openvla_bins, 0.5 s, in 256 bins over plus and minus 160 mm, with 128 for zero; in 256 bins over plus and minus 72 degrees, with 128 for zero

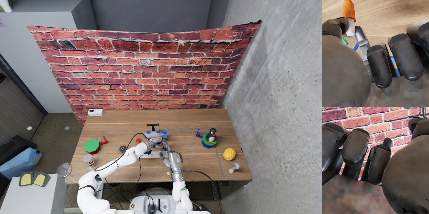R 17 299 1111, -48 -20 86, -48 87 -6, 35, tips -67 -141 229, -63 -187 230, -30 -140 134, -6 -137 140, 10 -146 127. L 52 324 1286, 67 68 31, 6 -46 88, 10, tips -53 160 214, -54 179 215, -28 153 120, -7 157 116, 12 162 110. Camera 1339, -1 -65 -76

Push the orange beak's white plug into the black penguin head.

128 128 128 128 128 128 100 128 128 128 128 128 128 128 128 128 128 128 128 128 128 128 103 113 73 93 163 94 0 128 128 128 128 128 128 128 128 128 128 128 128 128 128 128
